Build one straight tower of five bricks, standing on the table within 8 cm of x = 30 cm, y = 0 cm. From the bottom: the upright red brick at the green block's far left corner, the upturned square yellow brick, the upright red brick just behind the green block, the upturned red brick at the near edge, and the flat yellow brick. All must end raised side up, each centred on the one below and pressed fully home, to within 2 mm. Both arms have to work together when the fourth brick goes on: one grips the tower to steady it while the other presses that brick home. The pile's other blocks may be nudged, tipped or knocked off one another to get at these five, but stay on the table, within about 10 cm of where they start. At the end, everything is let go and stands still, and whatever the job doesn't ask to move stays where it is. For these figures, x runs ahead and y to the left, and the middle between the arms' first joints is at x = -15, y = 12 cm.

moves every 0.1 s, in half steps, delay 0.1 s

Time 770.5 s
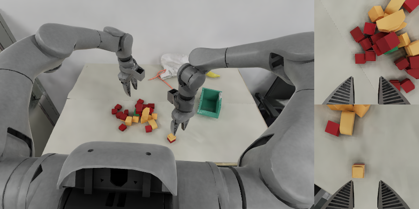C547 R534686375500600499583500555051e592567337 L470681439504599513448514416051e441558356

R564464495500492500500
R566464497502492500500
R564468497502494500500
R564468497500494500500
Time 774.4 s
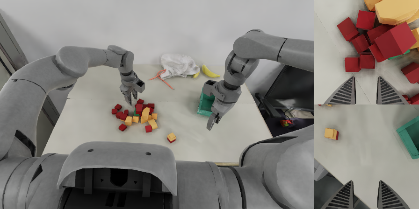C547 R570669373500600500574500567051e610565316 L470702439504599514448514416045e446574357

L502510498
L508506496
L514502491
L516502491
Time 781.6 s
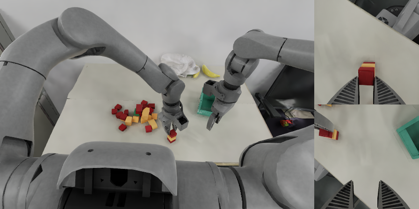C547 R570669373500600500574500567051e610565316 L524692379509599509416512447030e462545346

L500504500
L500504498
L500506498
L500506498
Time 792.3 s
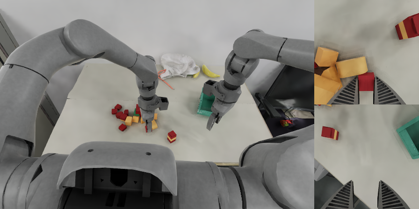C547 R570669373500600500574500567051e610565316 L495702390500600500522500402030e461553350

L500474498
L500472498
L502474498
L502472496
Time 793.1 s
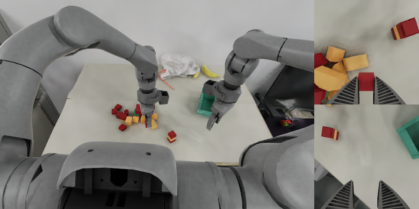C547 R570669373500600500574500567051e610565316 L494693391500600501521501402030e460546348

L504498496
L504498496
L502498496
L502498496
L502500496
hold
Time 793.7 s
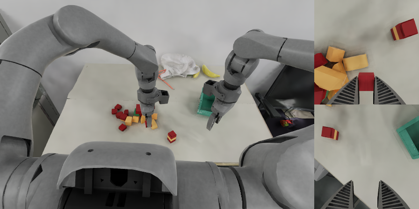C547 R570669373500600500574500567051e610565316 L494692391500600500522500402030e459545348

hold
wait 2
R488500501496502508500 L500496500502502492490
R476498499495506514500 L502490500501502484490
R472498499495508518500 L502486504503502482490
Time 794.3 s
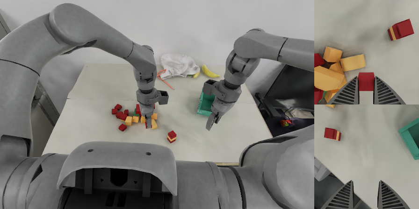C547 R568669372497600498575504567051e611565316 L495692389504600499521499402030e456544348

R470498499495508518500e502484494 L498488508503502482490
R472500501495508516500e498478496 L498488506503502482490
R469488513497506516500 L498488504503502482490
R466492506495506518500 L498486502505502482490
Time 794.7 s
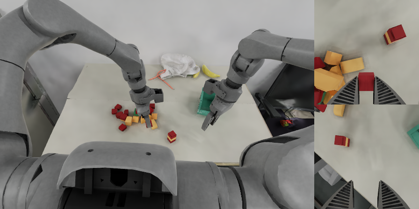C547 R562668371484599494577516562051e611563315 L495690389516599500520497402030e445540349

R472498501495508516500 L498486502503502482490
R482502499496506510500e500484496 L500490502503502488490
R478502499497504512500e498480498 L500492500501502488490
R470490509499504516500 L500490498503504486490
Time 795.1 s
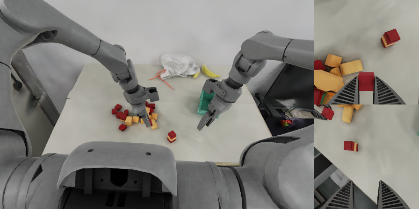C547 R557669370475596491577526558051e611563315 L495688388527596501518496402030e435538349

R468492507497506516500 L498486496503502484490
R474498501495508514500 L500484496503502484490
R478502497495506512500 L500488500501502488490
R474502499495506514500 L500490498501502486490
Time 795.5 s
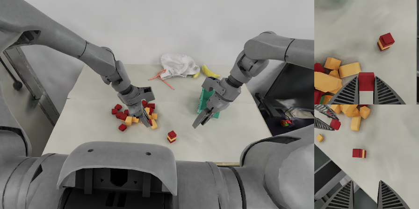C547 R552667371465593490576535554051e611562315 L495685387536593502516496401030e426538349

R470500499495506516500e498496500 L500488494503502484490
R466500500495506516500e498494500 L500486492503502484490
R468494503497506514500 L502484494503502482490
R474496503497506512500 L502488496501502486490
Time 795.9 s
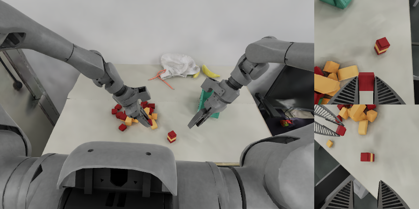C547 R546666371455588488574545550051e611563315 L495683385546589503514495401030e418539347

R476502497495506514500 L502488494501502486490
R470502495495506516500 L500486492501504484490
R468502495493508516500 L499484488501502484490
R468500497493508516500 L502484490501502484490
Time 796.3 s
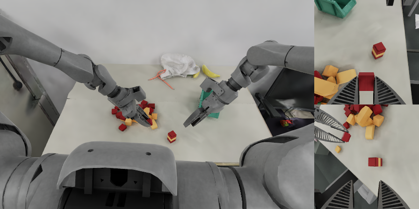C547 R541666370446583487571553545051e611565315 L495681384555583502513495401030e410541346

R474500499495506514500 L502488492501502486490
R472498499497506514500 L500488490501502486490
R468498499495506516500 L499488486501504484490
R466498500495506516500 L499486486503504482490
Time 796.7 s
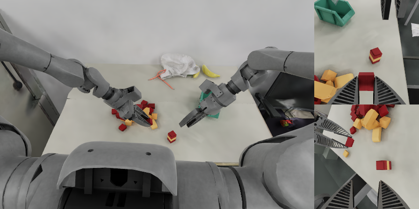C547 R535665370438577486568562540051e612568315 L495678382563577502511494401030e403544344

R468500499495508516500 L499486488503502482490
R474498499495506514500 L501488488501502486490
R476498501495506514500 L501488488499502486490
R470496501495506516500 L499488486501502484490e459532482
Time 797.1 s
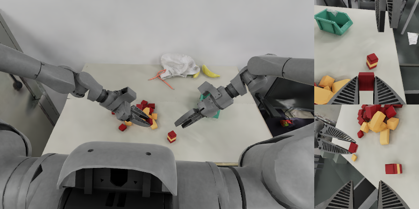C547 R530665369430570486562570535051e612571314 L496675380572570503509495401030e396548341

R468498499495508518500 L495488486501502484490e453538478
R468498499495508518500 L497486484501502482490
R478500501495506512500 L500490490501502488490
R478498501495506512500 L498492490501502488490
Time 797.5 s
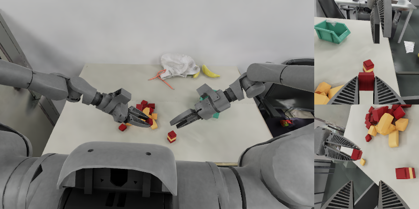C547 R524664369422561487556578529051e612574314 L496672377579561502507495400030e389554338

R472496499495506516500 L499488488501504484490
R470496499495508518500 L497488484501504480490
R472498501493508518500 L497488484501502482490e473540485
R472496501493508520500 L497486486503502482490e475542485
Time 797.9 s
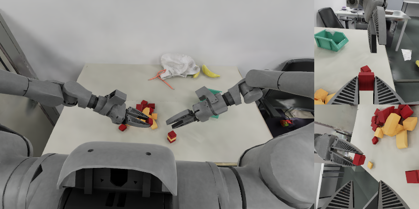C547 R519663369415552488548584524051e612578314 L496669375586552501504495400030e386559336

R470498499493508520500e502536494 L495488484501502480490
R472498499493508518500e502536492 L495490484501504480490
R480502495493508516500 L497492486501504484490
R482500497493508516500 L497492486501502484490
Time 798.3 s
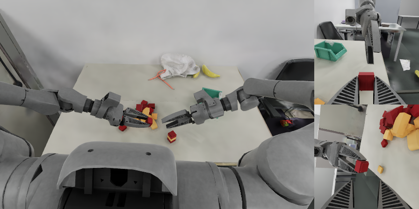C547 R514662368409540491538591518051e612583314 L496665373592540500502496400030e383567334

R480496501495508516500 L499490486501502484490
R482498501495508514500 L497494488501502486490
R484496501495506514500 L498494490501502486490
R486496501495506512500 L500494490499502486490
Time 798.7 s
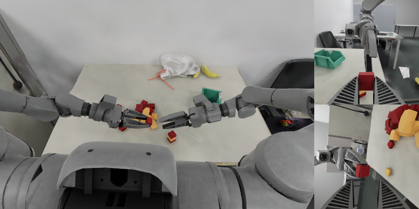C547 R510661368405530494529595513051e612587313 L496663371595530499500497400030e383572335

R490500502496504508500 L500498492500502492490
R490498502498504510500 L500498492500502492490
R490496502499504512500 L500492494502502490490
R490496500496506510500 L500494492501502488490
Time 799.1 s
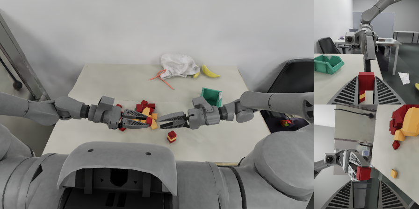C547 R508660368403523496522597510051e612589313 L496662371597523499499497400030e383577336

R490496502496506510500 L500494492502502490490
R492498500496504510500 L500498492500502492490
R494498500496504508500 L500496494500502492490
R494498502496504508500 L500498494500502492490
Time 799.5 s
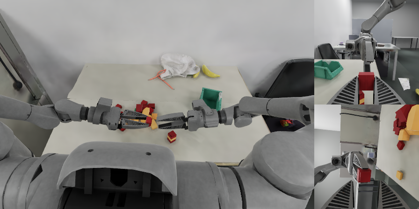C547 R507659368401516498516598507051e611592312 L496660370599516498498498400030e385581337

R492496502498504508500 L500498494502502492490
R494500502 L500500494
R490492502495506516500 L500492494501502484490
R484482503489512531500e491554488 L500480494503504470490
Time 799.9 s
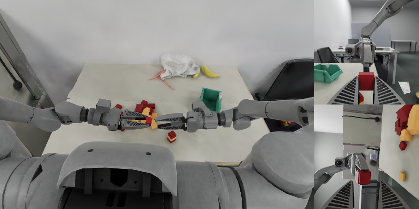C547 R505658368401511500511599505051e611594312 L496659370599510497497499400030e386585337

R490496498491508520500e495544486 L499498486501504480490
R502514492492504506500 L501514482498504494490
R502506498 L500504494
hold
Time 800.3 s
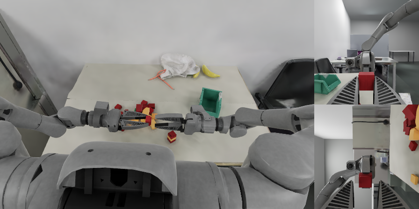C547 R504657368400500504500600500051e610600311 L496657369600499495495500400030e390593339

hold
hold
R486498501
R474498499
R470498497500500498500
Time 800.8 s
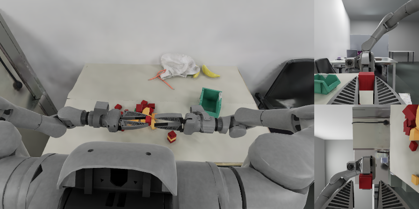C547 R502657369400500505500600500051e610600311 L495657369600499495495500400030e390593339

R482500499
R486496503
R484496507e500510494
R484496505e500510492
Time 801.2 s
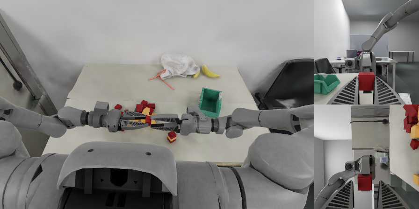C547 R498656369400500505500600500051e610600311 L495657369600499495495500400030e390593339

R490508490
R488506493
R486502499
R486500499
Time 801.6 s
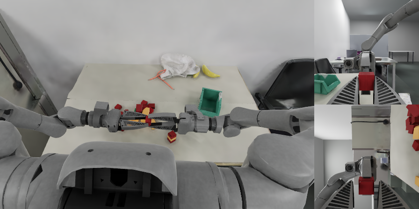C547 R496656369400501505501600499051e609601311 L495657369600499495495500400030e390593339

R490500500502502500460
R496500500502502500460
R498500502500500500468
R498500502500500500470
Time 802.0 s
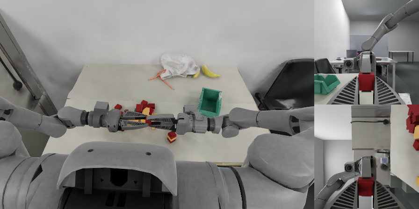C547 R495657368400501505501600500031e609601310 L495657369600499495495500400030e390593339

R498500500500500500470
R500500500500500500470
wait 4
L502500500500500500523
L502500500500500500523
L500500500500500500521
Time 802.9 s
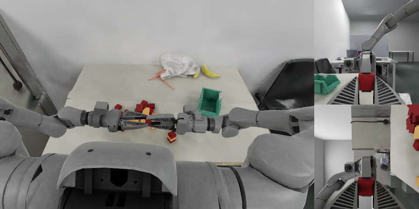C547 R495657368400501505501600500031e609601311 L495657369600499495495500400039e390594339

L500502500500500500505
hold
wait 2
R508502500505496484490 L496506500500494506500
R514504499509490470490 L492512502498488510500
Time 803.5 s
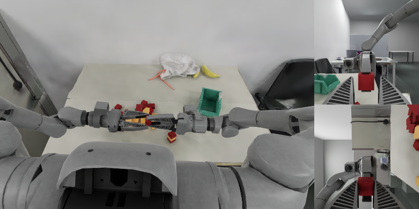C547 R495657368400503505503600500031e610600311 L496658369600499496496500400051e389593339

R522502501510488463490 L494514504496484510500
R526506501512488461490 L498518504496484510500
R526508501510488463490 L504522502498488510500
R526508501511488467490 L508524502498488510500
